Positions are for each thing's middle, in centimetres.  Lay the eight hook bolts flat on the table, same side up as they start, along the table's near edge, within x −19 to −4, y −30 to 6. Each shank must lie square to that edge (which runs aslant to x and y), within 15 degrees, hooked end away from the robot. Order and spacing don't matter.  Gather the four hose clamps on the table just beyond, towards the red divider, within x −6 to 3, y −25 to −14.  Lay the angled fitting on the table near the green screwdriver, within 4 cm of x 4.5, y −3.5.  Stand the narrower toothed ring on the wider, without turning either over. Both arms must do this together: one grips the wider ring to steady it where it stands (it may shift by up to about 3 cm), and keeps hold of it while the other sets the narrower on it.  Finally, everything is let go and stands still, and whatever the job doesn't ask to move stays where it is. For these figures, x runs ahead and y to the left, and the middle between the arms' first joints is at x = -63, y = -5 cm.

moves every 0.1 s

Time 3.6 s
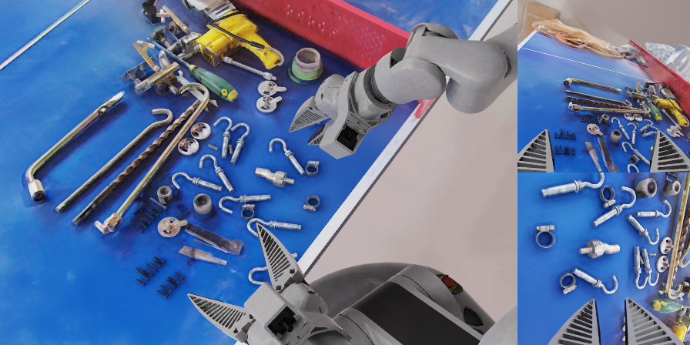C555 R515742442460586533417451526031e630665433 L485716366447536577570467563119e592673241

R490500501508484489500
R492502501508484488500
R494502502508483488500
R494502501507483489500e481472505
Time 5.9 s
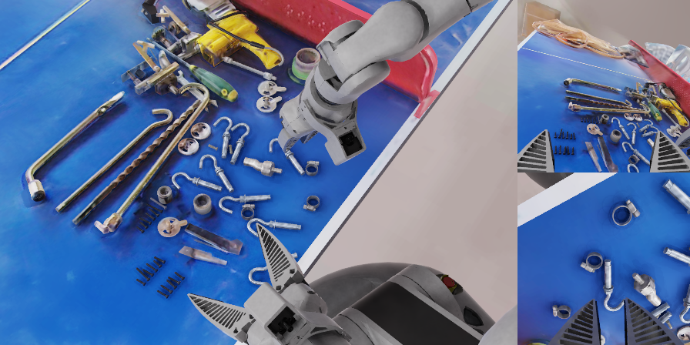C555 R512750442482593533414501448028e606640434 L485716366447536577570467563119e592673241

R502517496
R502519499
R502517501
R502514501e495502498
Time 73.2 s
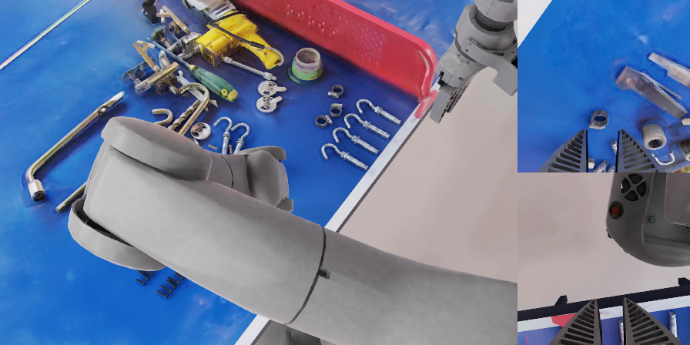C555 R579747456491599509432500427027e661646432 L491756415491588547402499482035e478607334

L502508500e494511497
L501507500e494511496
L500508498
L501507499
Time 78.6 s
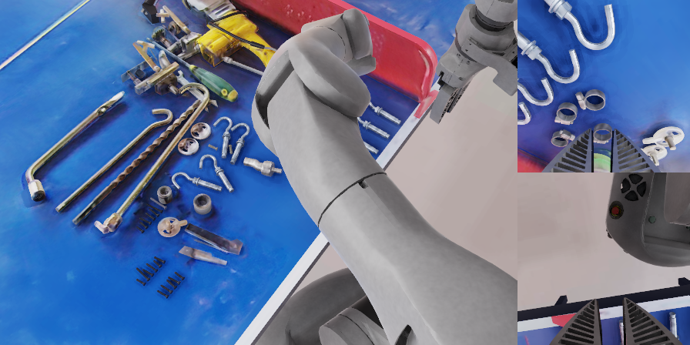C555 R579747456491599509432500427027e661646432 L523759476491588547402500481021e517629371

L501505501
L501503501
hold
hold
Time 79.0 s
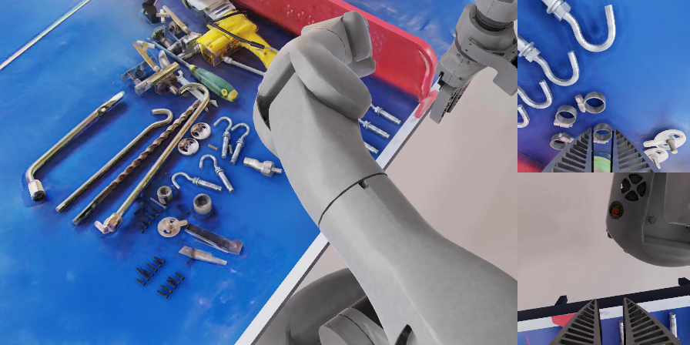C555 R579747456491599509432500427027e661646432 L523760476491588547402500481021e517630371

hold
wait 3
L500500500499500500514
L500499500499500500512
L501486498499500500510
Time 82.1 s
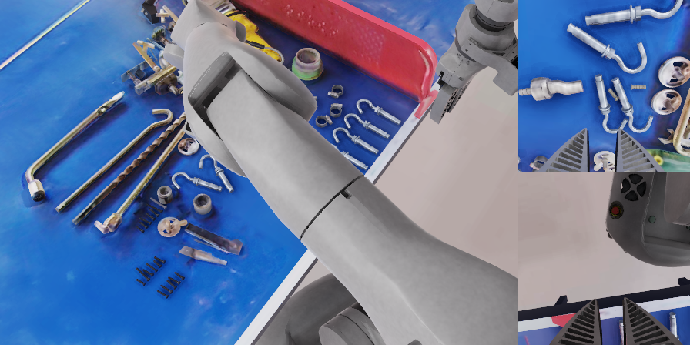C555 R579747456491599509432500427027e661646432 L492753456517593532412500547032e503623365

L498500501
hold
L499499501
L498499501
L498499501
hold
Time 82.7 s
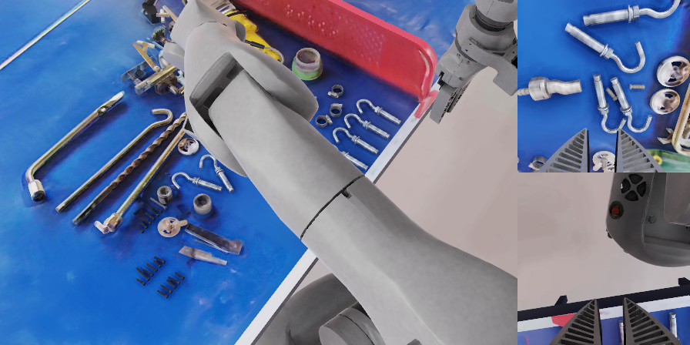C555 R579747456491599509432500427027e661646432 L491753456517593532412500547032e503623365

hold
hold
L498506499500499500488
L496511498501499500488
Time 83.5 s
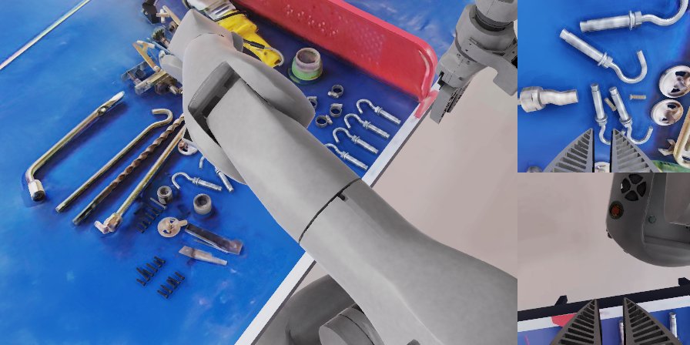C555 R579747456491599509432500427027e661646432 L490758455517593533411500546019e503626365

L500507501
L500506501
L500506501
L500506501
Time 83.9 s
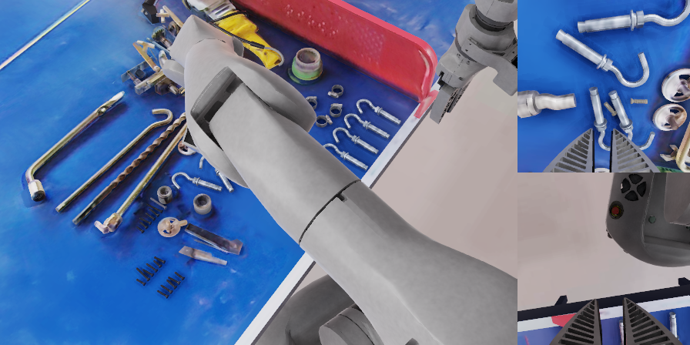C555 R579747456491599509432500427027e661646432 L490760455516593533411499546019e503628365

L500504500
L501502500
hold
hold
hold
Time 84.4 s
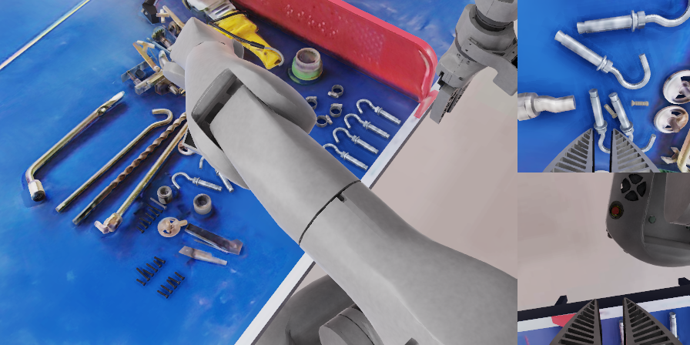C555 R579747456491599509432500427027e661646432 L490761455517593533411499546019e503629365

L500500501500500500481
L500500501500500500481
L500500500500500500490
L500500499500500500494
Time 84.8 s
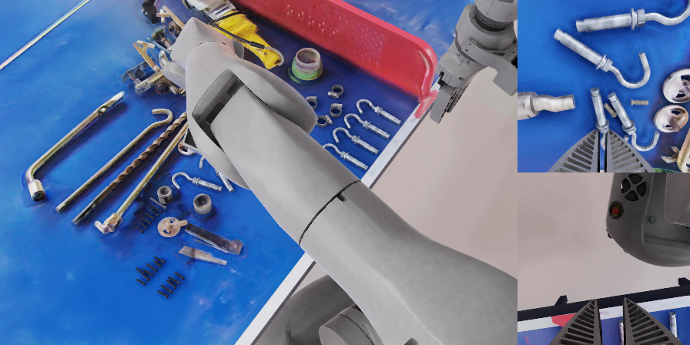C555 R579747456491599509432500427027e661646432 L490761455516593533411499546006e503629365

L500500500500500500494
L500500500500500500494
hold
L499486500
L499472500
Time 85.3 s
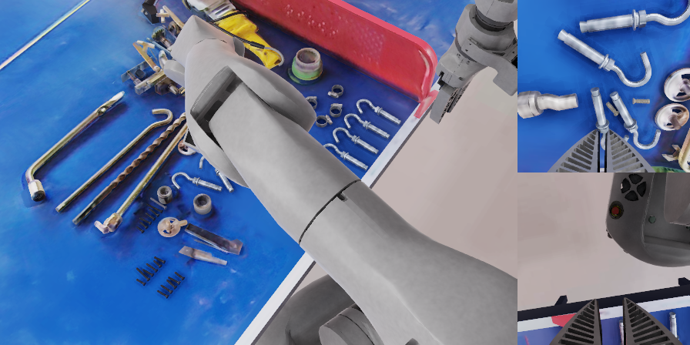C555 R579747456491599509432500427027e661646432 L490759455517593533412499547006e502626364

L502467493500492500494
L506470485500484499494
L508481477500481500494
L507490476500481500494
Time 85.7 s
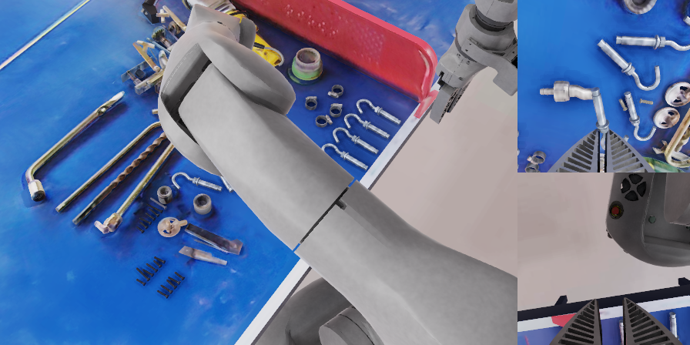C555 R579747456491599509432500427027e661646432 L493751449509593535404499527006e496613358

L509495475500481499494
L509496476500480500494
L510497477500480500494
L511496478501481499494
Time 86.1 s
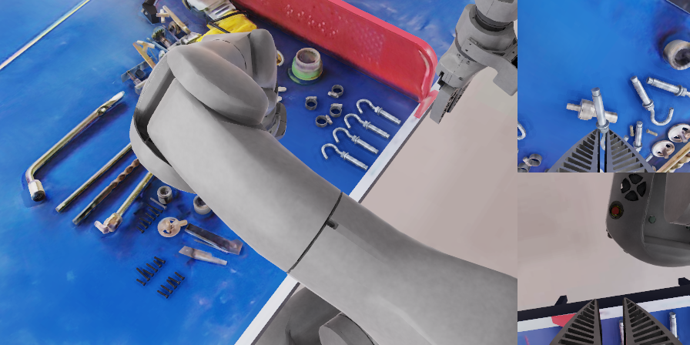C555 R579747456491599509432500427027e661646432 L496750438499593536400499500006e490608350

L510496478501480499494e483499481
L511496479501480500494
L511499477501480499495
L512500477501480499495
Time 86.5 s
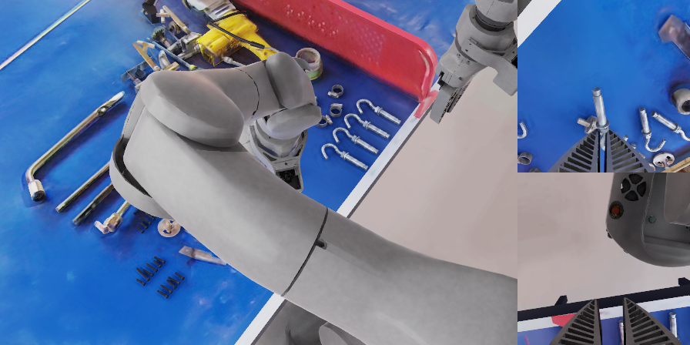C555 R579747456491599509432500427027e661646432 L499750429489593535404499472006e484608344

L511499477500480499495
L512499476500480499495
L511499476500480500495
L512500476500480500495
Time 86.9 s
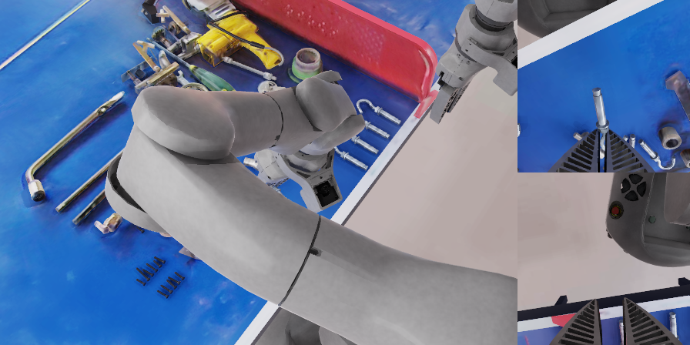C555 R579747456491599509432500427027e661646432 L502749420479593530416498446006e483610343

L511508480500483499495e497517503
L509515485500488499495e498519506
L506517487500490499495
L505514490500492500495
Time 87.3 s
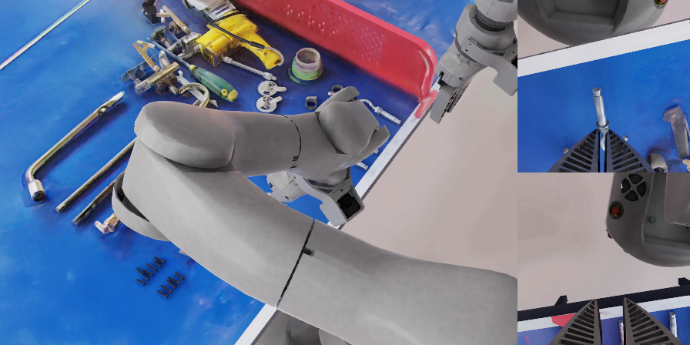C555 R579747456491599509432500427027e661646432 L505754414475593527426499433006e482616345

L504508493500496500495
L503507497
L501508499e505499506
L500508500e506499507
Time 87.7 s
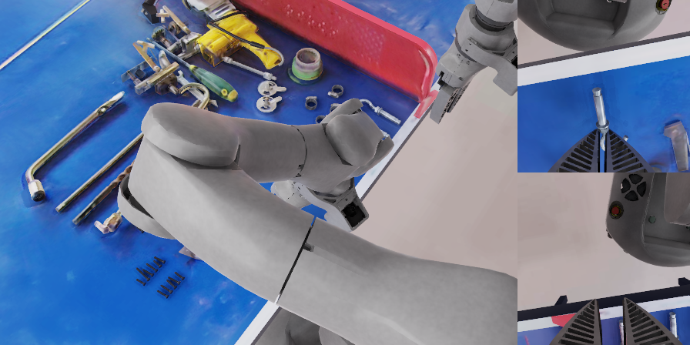C555 R579747456491599509432500427027e661646432 L506758412474593526427499432006e483618347

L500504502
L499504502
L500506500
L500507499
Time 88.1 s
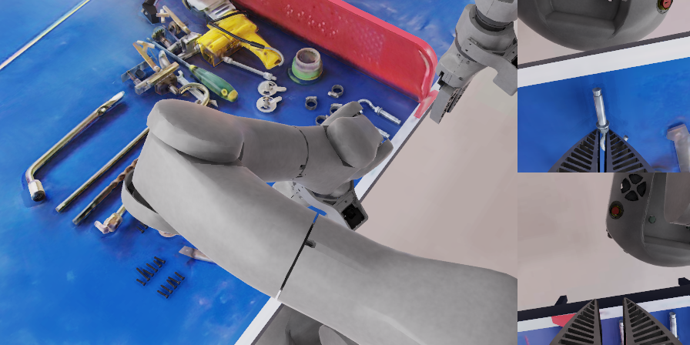C555 R579747456491599509432500427027e661646432 L506759413474593526427499432006e484619348

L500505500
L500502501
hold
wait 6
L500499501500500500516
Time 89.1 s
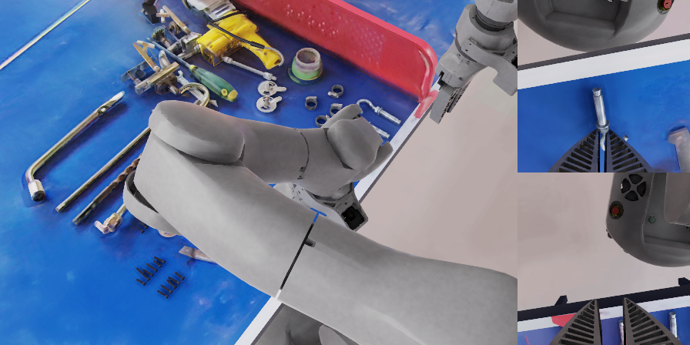C555 R579747456491599509432500427027e661646432 L506760413474593526427499431006e484619348

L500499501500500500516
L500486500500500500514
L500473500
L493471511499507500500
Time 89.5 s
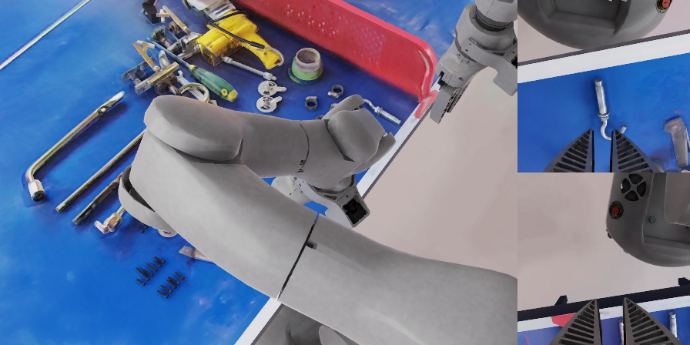C555 R579747456491599509432500427027e661646432 L506755414475593527426499433020e484616347

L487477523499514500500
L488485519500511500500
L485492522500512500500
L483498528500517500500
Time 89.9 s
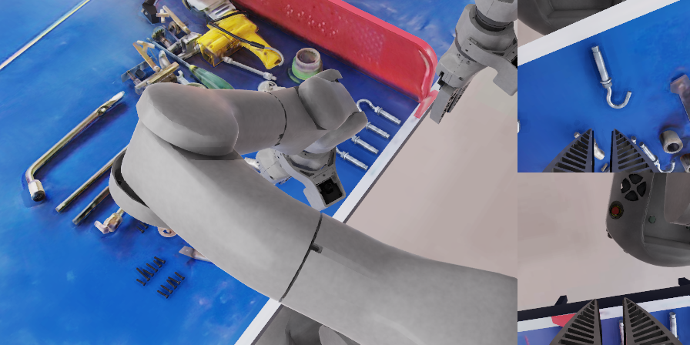C555 R579747456491599509432500427027e661646432 L501750423481593531414500448020e484610344

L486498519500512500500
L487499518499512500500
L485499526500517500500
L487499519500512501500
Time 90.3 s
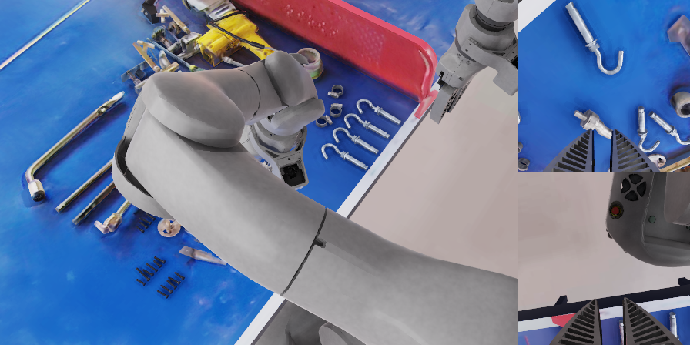C555 R579747456491599509432500427027e661646432 L496750433488593535406500466020e485609346

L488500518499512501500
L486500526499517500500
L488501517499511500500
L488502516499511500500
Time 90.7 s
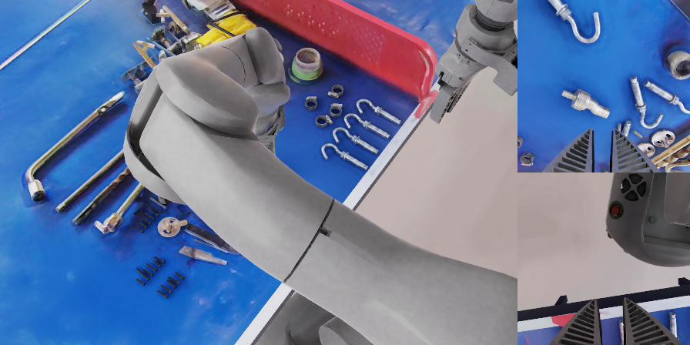C555 R579747456491599509432500427027e661646432 L492749442494593537401500484020e488610350

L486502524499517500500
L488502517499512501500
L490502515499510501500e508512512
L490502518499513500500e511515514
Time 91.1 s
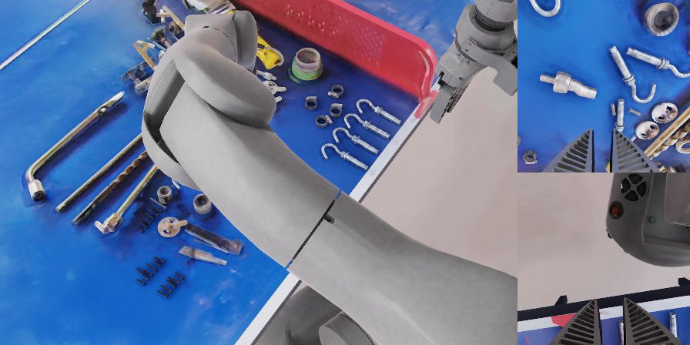C555 R579747456491599509432500427027e661646432 L487749450501593537400499503020e493613355

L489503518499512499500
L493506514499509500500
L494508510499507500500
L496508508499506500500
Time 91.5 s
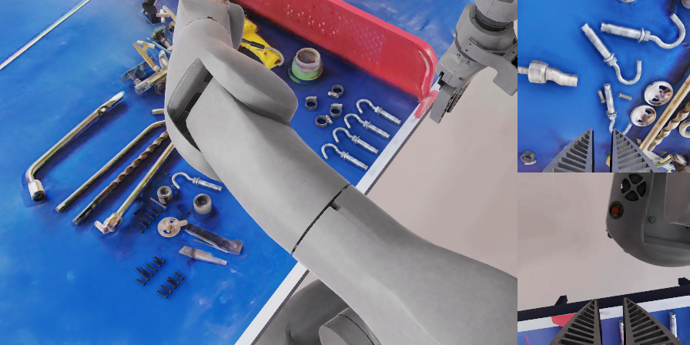C555 R579747456491599509432500427027e661646432 L484751456506593536401500516020e498619361

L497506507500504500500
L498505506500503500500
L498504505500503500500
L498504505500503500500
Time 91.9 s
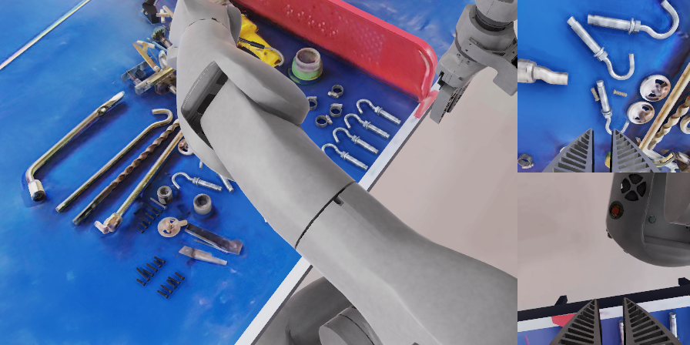C555 R579747456491599509432500427027e661646432 L483752458508593536402500521020e501623363

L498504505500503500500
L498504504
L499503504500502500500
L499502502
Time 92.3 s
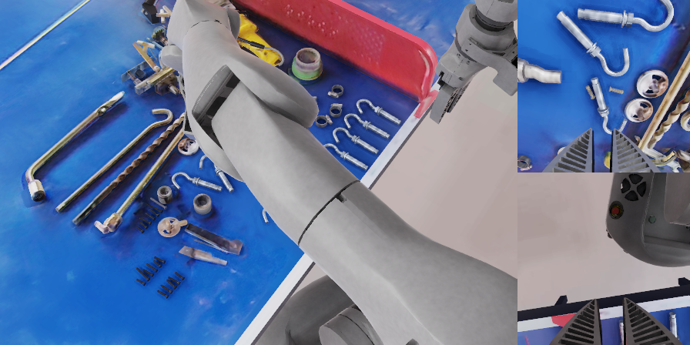C555 R579747456491599509432500427027e661646432 L483753460509593536403500524020e503626365

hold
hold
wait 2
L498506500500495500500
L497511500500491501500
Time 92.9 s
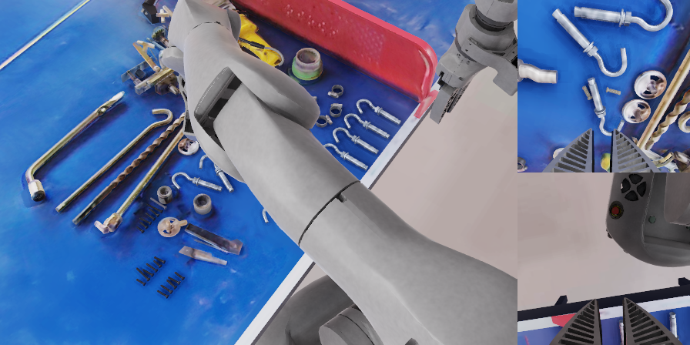C555 R579747456491599509432500427027e661646432 L481755460507593536402499521020e504627365

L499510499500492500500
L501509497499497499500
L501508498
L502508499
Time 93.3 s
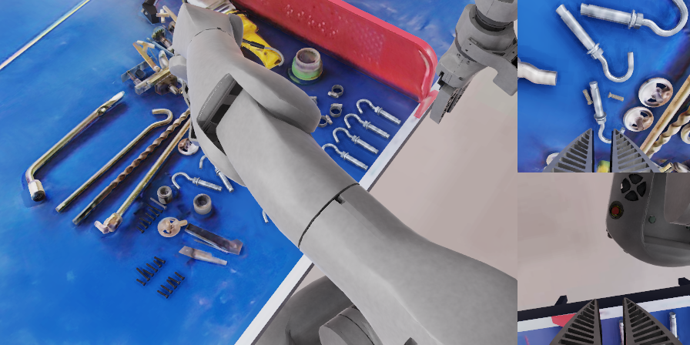C555 R579747456491599509432500427027e661646432 L481758460506593536401500516020e504630366

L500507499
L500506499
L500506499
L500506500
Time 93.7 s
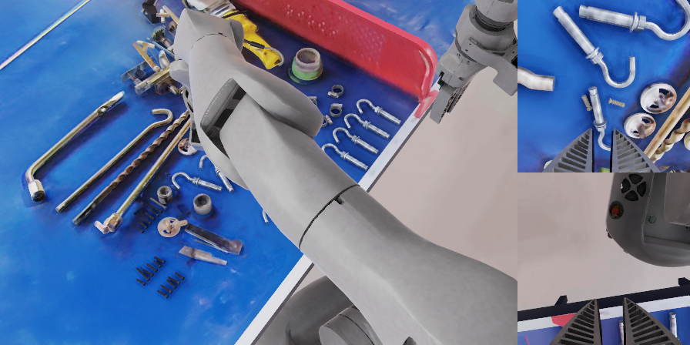C555 R579747456491599509432500427027e661646432 L481760460506593536401500516020e505632366

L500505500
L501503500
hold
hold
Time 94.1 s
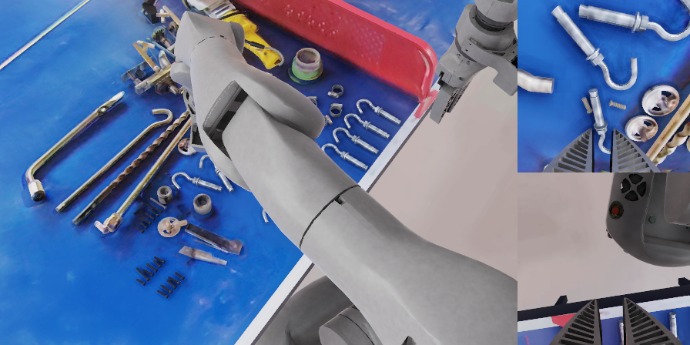C555 R579747456491599509432500427027e661646432 L482761460506593536401500516020e505633366

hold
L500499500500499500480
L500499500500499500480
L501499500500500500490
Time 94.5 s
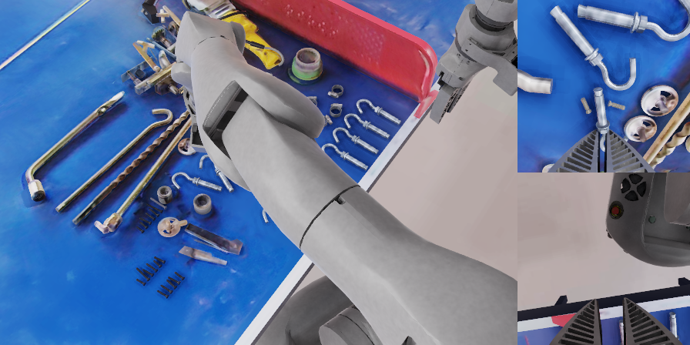C555 R579747456491599509432500427027e661646432 L481761460505593536401499516006e505633366

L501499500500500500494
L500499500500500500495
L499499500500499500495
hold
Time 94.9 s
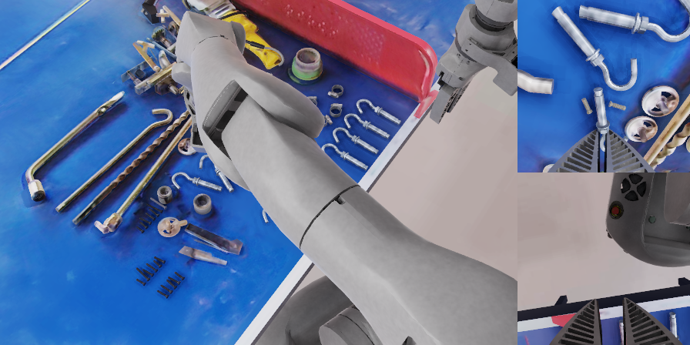C555 R579747456491599509432500427027e661646432 L481761460505593536401499516006e505632366

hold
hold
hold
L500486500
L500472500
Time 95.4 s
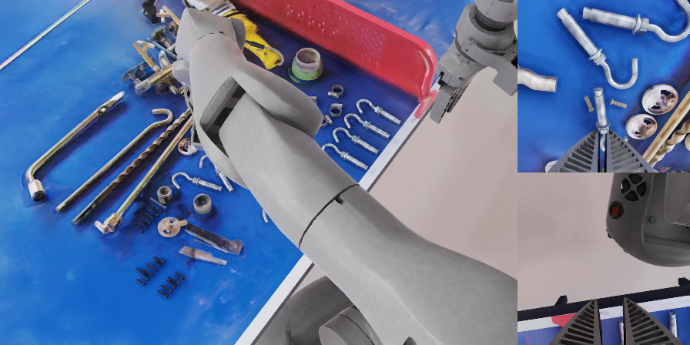C555 R579747456491599509432500427027e661646432 L482758460505593535401500516006e503629365

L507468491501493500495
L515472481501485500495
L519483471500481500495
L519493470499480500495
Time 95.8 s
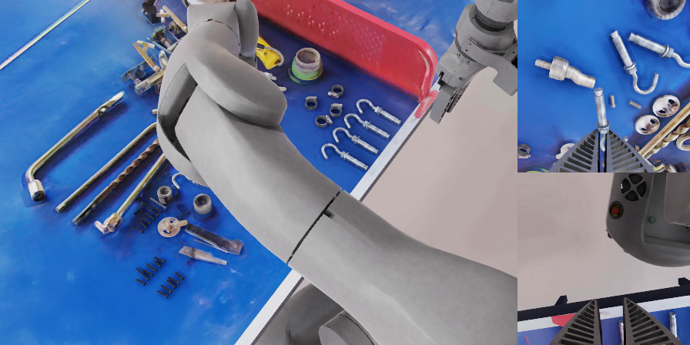C555 R579747456491599509432500427027e661646432 L489750452497593536400500494006e493616357

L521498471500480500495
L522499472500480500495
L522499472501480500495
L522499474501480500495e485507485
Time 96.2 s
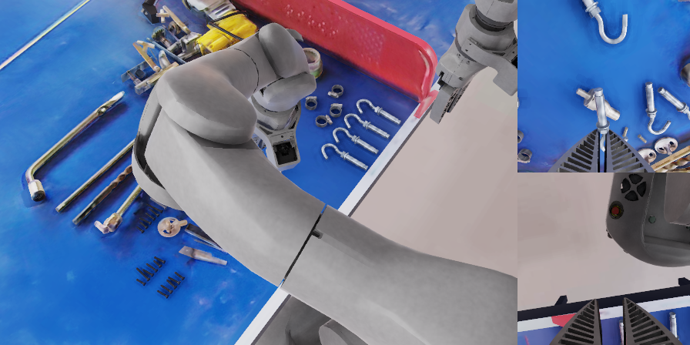C555 R579747456491599509432500427027e661646432 L497749441487593534406499466006e487614350

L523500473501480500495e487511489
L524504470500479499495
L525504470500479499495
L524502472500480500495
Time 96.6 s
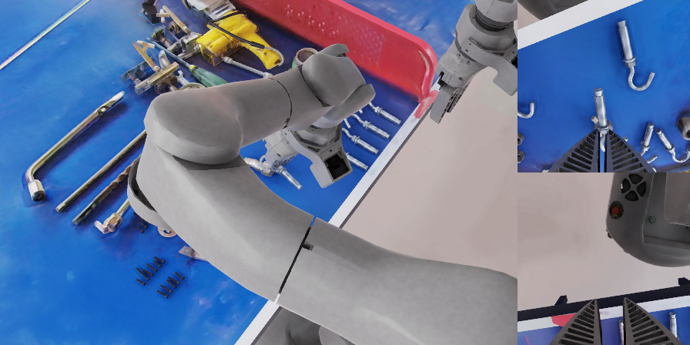C555 R579747456491599509432500427027e661646432 L505749429477593529420499440006e484618348

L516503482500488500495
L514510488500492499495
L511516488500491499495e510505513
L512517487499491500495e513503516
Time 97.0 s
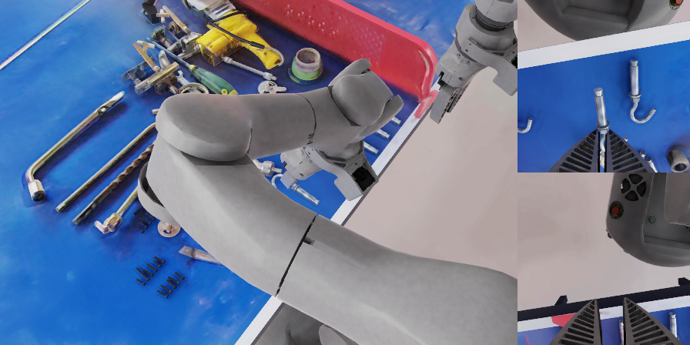C555 R579747456491599509432500427027e661646432 L510753423474593525429500429006e486621350

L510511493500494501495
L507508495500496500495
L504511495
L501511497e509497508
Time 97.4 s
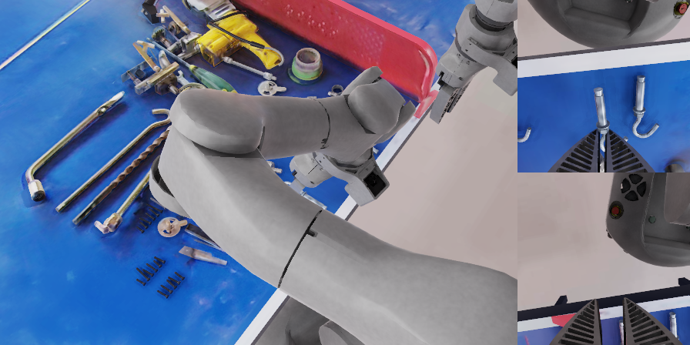C555 R579747456491599509432500427027e661646432 L512757421473594523433499426006e488622354

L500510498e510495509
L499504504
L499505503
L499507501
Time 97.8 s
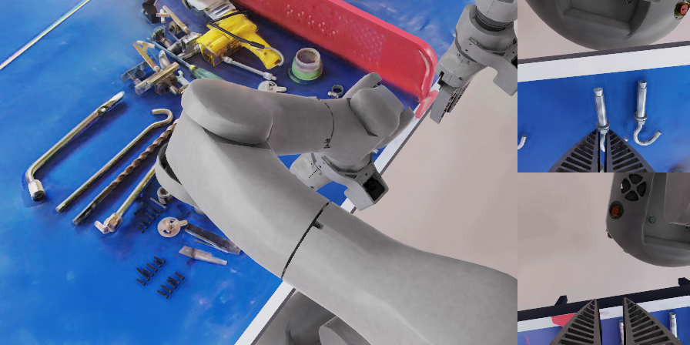C555 R579747456491599509432500427027e661646432 L512759422473593524433499426006e491621356

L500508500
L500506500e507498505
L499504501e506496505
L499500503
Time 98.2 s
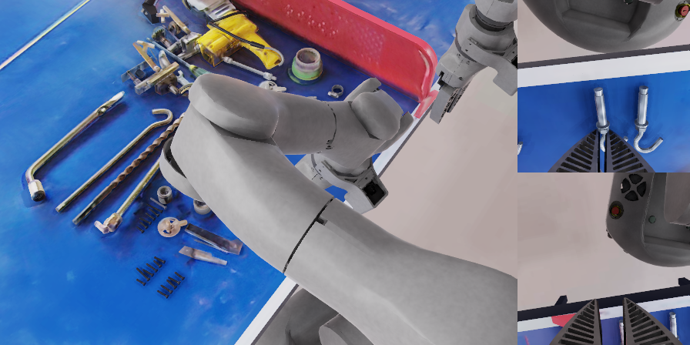C555 R579747456491599509432500427027e661646432 L513761421473594523433499426006e492621357

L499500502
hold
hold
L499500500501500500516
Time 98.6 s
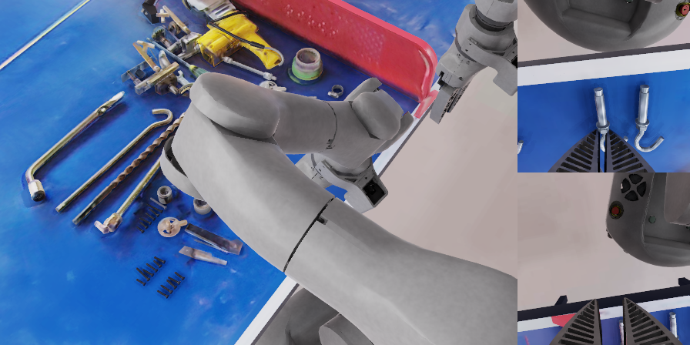C555 R579747456491599509432500427027e661646432 L513761421473593524433499426007e492621357

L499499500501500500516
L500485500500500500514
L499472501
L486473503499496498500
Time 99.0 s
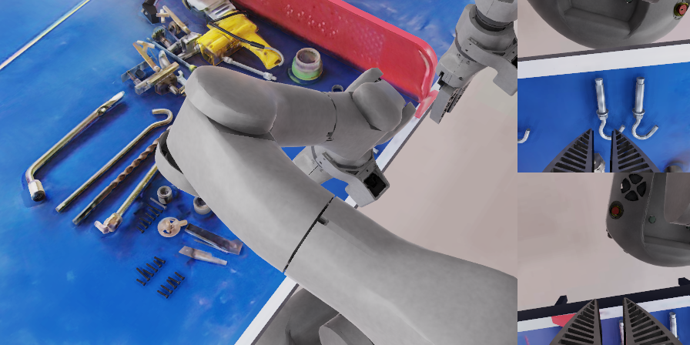C555 R579747456491599509432500427027e661646432 L512755422473594523434500425020e491617355

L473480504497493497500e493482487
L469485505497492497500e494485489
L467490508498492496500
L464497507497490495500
